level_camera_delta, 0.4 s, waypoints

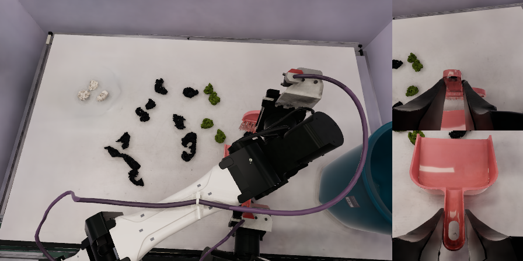R 135 696 42, 16 32 93, 99 -5 -15, 25. L 178 507 242, 22 35 91, 98 -4 -21, 21. Camera 763, 0 94 34, 100 -1 0

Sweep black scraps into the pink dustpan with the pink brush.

R500483507511503503475 L502525510500497505479
